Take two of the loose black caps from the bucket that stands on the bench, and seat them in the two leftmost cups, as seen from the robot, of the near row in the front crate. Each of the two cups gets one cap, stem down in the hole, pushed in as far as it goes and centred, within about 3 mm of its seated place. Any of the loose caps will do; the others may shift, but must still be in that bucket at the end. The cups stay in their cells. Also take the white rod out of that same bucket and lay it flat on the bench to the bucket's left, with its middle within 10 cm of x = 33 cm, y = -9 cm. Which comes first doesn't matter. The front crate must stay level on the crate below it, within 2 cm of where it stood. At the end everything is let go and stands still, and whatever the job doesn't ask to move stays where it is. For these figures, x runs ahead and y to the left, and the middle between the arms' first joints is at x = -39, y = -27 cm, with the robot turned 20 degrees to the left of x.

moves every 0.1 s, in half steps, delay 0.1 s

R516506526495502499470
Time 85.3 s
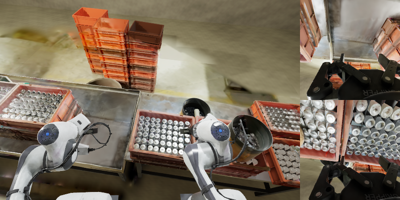C552 R565698345501589545400502498088e583649198 L416694344499587549400499499088e429652193

R532512549489504497470
R547514574485506498471
R543508572485504498486
R548508583484504496500
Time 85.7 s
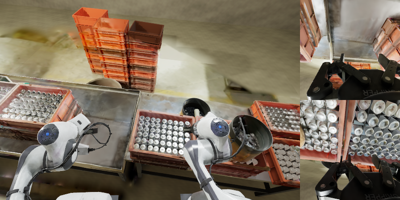C552 R569700349502591541400502501059e581643204 L416694344499587549400499499088e429652193

R549508589481504495500
R555508595481504495500
R545504578485502495500
R547506581484502496500
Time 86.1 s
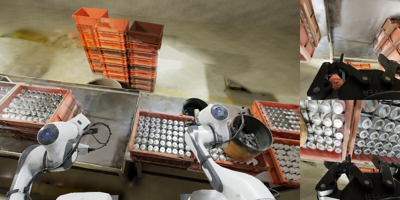C552 R575703360504594533400503503059e579633218 L416694344499587549400499499088e429652193

R551506584484504496500
R557506590482504494500
R546504573485502495500
R549506573482502494500
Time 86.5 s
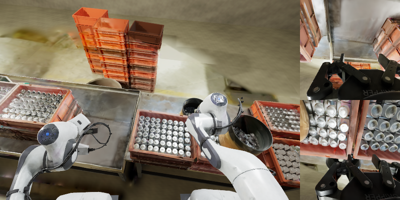C552 R581705370505596526400504506059e579627233 L416694344499587549400499499088e429652193

R551506577480504494500
R557506582478504495500
R547502570482504494500
R550506575482504494500
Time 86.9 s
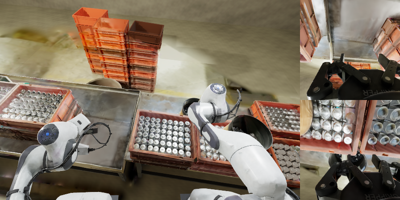C552 R587707380507598518400506507059e580624248 L416694344499587549400499499088e429652193

R552508578481504495500
R558508584480506494500
R550504571484504496500
R550510575482504494500
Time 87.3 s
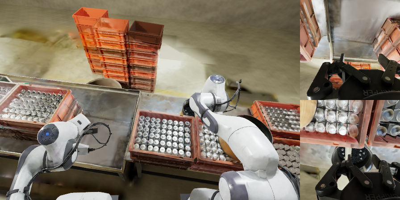C552 R593709389509599511401508509059e582623263 L416694344499587549400499499088e429652193

R553516576481506495500
R557518582480506494500
R548512567482506494500
R544530565482506494500
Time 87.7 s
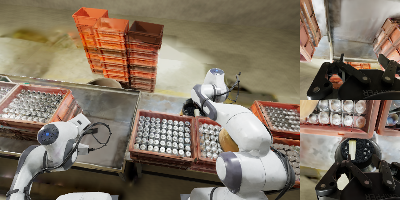C552 R599712398510600502401509510059e585626278 L416694344499587549400499499088e429652193

R541544560481506495500
R543556560478508495500
R536544548482508494500
R530554542487506494500
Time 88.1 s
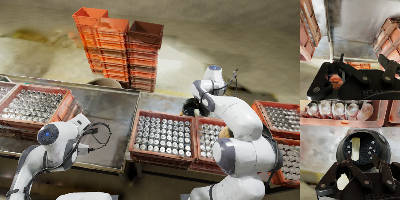C552 R603720405510599493401511511059e587631291 L416694344499587549400499499088e429652193

R524564532490506495500
R521568523491506494500
R519554519494504494500
R518548517499504494500
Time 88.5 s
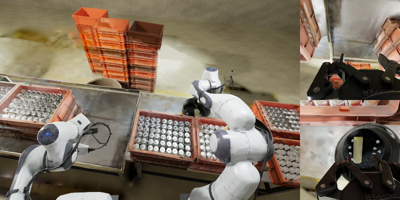C552 R605731408510599487401512512059e589635300 L416694344499587549400499499088e429652193

R515542517
R513536513501502495500
R512534509
R513530506
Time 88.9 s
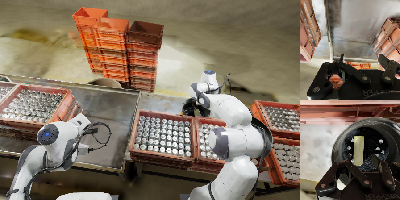C552 R605738409510599487401512513059e589637303 L416694344499587549400499499088e429652193

R512524504501502495500
R511520503501502495500
R511518503503502493500
R510518501503502493500
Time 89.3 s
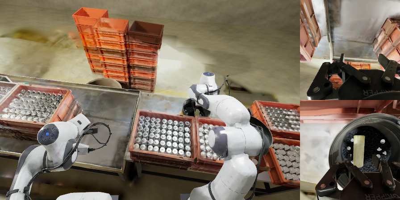C552 R605742410510599487401512513059e590638305 L416694344499587549400499499088e429652193

R512520500501502495500
R512514500
R510508501
R511504503503502493500
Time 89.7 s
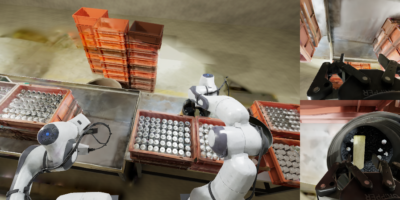C552 R605744409510599486401512513059e590639305 L416694344499587549400499499088e429652193

R511500503503502493500
R511500503503502493500
R510498501
R507498500
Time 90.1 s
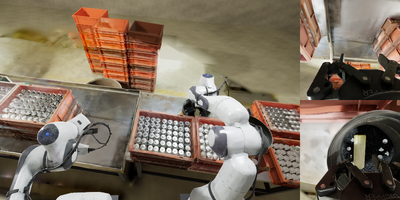C552 R606744410511599487402513513059e590639305 L416694344499587549400499499088e429652193

R503498498
hold
hold
R499496498
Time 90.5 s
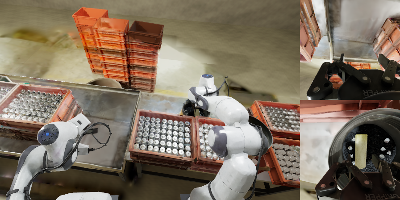C552 R607744410512598488402514514059e590639305 L416694344499587549400499499088e429652193

R501496497
R501496497
R501496497
R501496497
R499496498
R499496498
R499498498
R500498496
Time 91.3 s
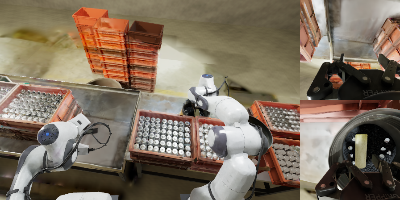C552 R607744410513598488402514514059e590639305 L416694344499587549400499499088e429652193

R500500496
hold
hold
hold
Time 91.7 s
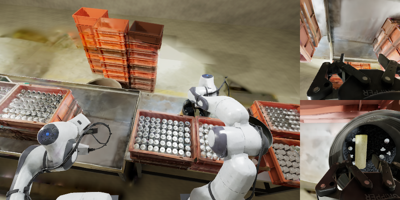C552 R607744410513598488402514514059e589638305 L416694344499587549400499499088e429652193

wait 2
R496526505
R494546509
R492554510498498501500
R495560510
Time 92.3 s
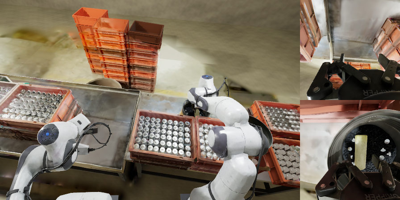C552 R606747409512599488402514513059e590639305 L416694344499587549400499499088e429652193

R500560512
R503556512
R503544512
R504538511
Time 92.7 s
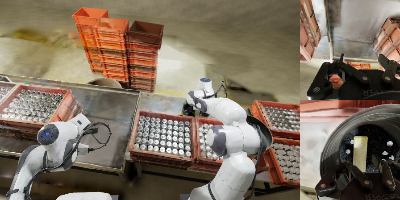C552 R606753409512598487402514512059e590640307 L416694344499587549400499499088e429652193

R504534511
R504534511
R504534511
R506536510
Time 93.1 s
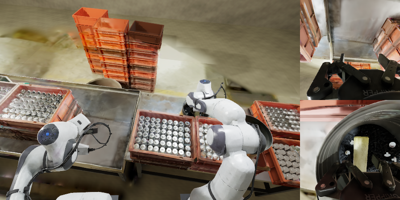C552 R606756408512598488402514512059e590641308 L416694344499587549400499499088e429652193

R506536510
R504530511
R503524512
R504518514
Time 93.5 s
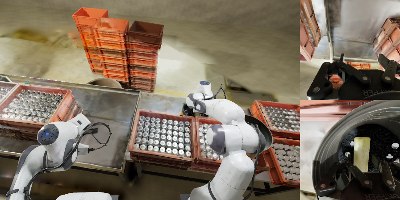C552 R606758408512598487402514512059e590641308 L416694344499587549400499499088e429652193

R504516514
R503514512
R503510512
R503506512
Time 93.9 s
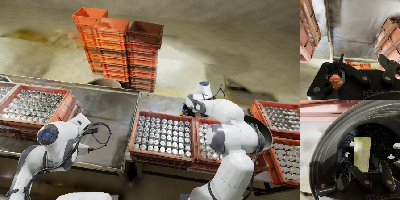C552 R606760409512598487402514513059e590642309 L416694344499587549400499499088e429652193

R502500511
R501498506
hold
R500496496
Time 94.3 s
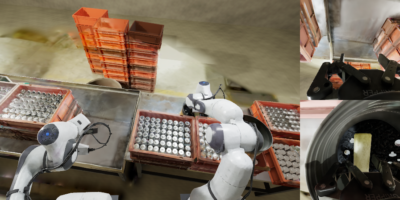C552 R607761411512598488402514513059e590643311 L416694344499587549400499499088e429652193

R500498493
R500498493
R500498493
R499498494
R500498496
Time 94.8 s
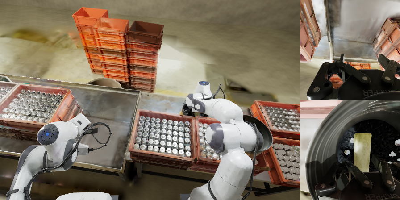C552 R607761410512598487402514513059e590643311 L416694344499587549400499499088e429652193

R500496496
R501496497
R499496498
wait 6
R499498498500500500460
R499498498500500500460
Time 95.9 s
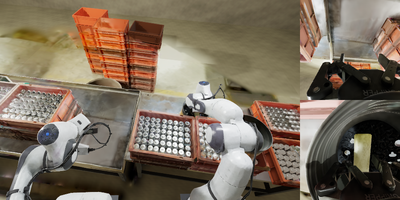C552 R607760410512598487402514513058e590643311 L416694344499587549400499499088e429652193

R499498498500500500460
R499500498500500500460
R499500498501500502461
R499500498501500502461
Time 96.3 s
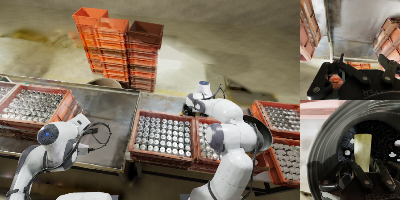C552 R607760410512598487402514513040e590643311 L416694344499587549400499499088e429652193

R499500498501500502461
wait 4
R499454498
R499410498
R493370500501498502490
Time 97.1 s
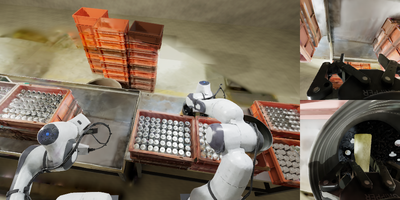C552 R607758410513598487402514513040e590642309 L416694344499587549400499499088e429652193

R485344502501496502490
R460344515500486504490
R437356524499480505490
R420394534498474508490
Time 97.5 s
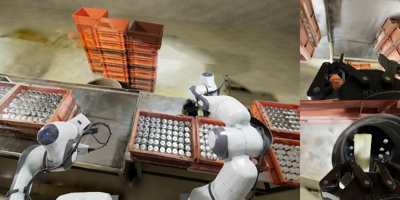C552 R605734410514598489402516509040e588637302 L416694344499587549400499499088e429652193

R410426540498472508490
R408452544498470508490
R404474546496470509490
R403488549496470509490
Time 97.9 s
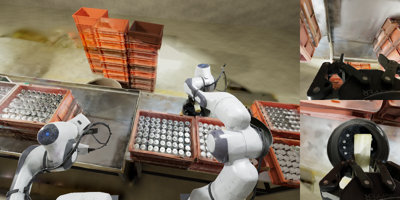C552 R593723413515599491401514495040e586636301 L416694344499587549400499499088e429652193

R402498554495470510490
R401508560495468510490
R400512563495468510490
R400514563495468510490
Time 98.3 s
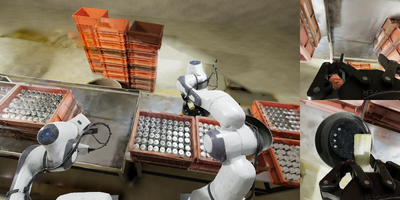C552 R579721417514599492403512480040e583638304 L416694344499587549400499499088e429652193

R400512563495470508490
R400512563495470508490
R400510563495468508490
R402512562495468508490
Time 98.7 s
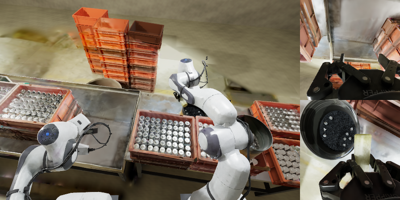C552 R564721423511599493406508466040e579643310 L416694344499587549400499499088e429652193

R404514562496468505490
R404516562496468505490
R407528563498466504490
R411540561497466502490
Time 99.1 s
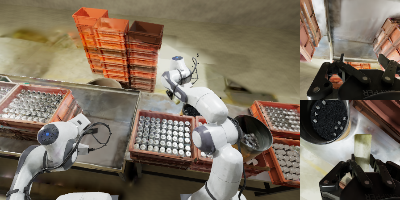C552 R550721428509599493413505451040e575650317 L416694344499587549400499499088e429652193

R415550561497466502490
R424566555497468502490
R432580553497470502490
R438588549497472502490
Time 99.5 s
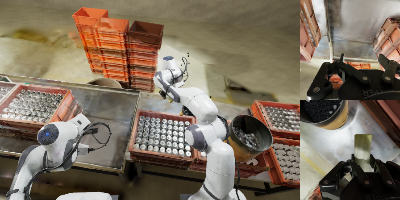C552 R538728433509599494421503438040e570659323 L416694344499587549400499499088e429652193

R449596543497472502490
R453600538498474501490
R458604535499476503490
R462606534501478502490
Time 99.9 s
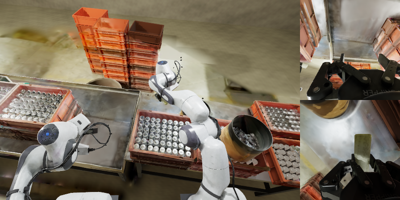C552 R531741436509599492430501429040e566669329 L416694344499587549400499499088e429652193

R466608532501480502490
R468608531501480502490
R473610528501484502490
R479610527503488501490
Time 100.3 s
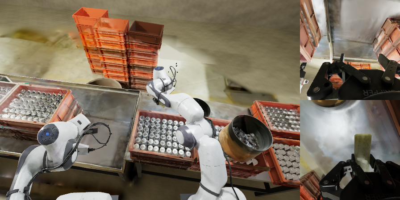C552 R527754437508599492436499423040e564676331 L416694344499587549400499499088e429652193

R484604524503492501490
R489584521503494501490
R491572517503494501490
R493562516504494500490
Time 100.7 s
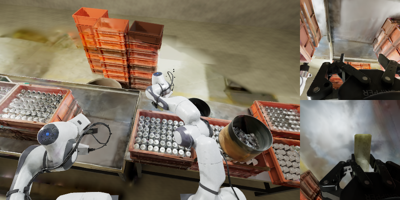C552 R526767438508599492437498422040e563682333 L416694344499587549400499499088e429652193

R495556515
R497554514
R499550510e491540508
R498546508
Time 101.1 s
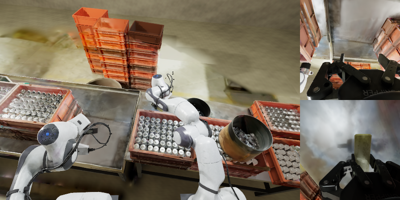C552 R525771439507599493438499422040e563684334 L416694344499587549400499499088e429652193

R499544510
R501542509
R501542509
R501540509
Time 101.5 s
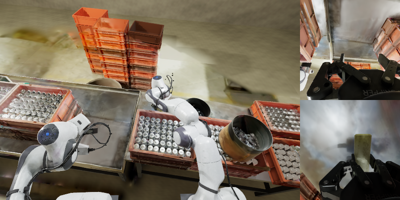C552 R525774439507599493438498422040e563686334 L416694344499587549400499499088e429652193

R501536509
R501530509
R501526509
R501524509
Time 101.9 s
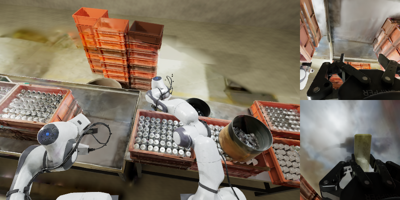C552 R525776439507599493438498422040e563687334 L416694344499587549400499499088e429652193

R501524509
R500522507
R500516507
R499508505
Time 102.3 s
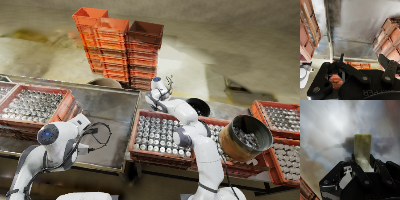C552 R526779440508599493439499421040e563688334 L416694344499587549400499499088e429652193

R499500505
R499496505e496514500
R499498503
R501498502
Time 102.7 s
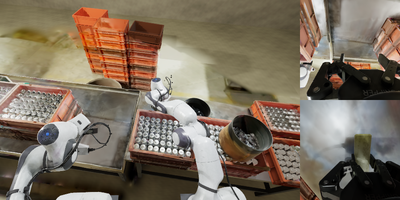C552 R525779441508600494439500420040e562689335 L416694344499587549400499499088e429652193

hold
R502500496
R501498495
R501498495
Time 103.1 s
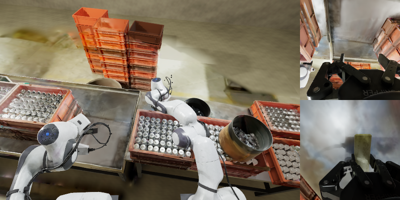C552 R525779441508600494439500420040e562689335 L416694344499587549400499499088e429652193

R501498495
R501498497
hold
hold
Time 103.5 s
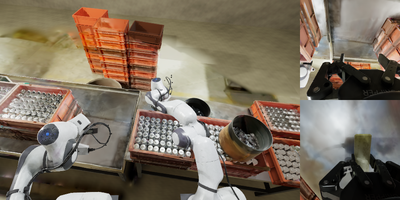C552 R525779441508599494439500420040e562689335 L416694344499587549400499499088e429652193

R499498498500500500515
R499498498500500500515
R499498498500500500515
R499498498500500500510
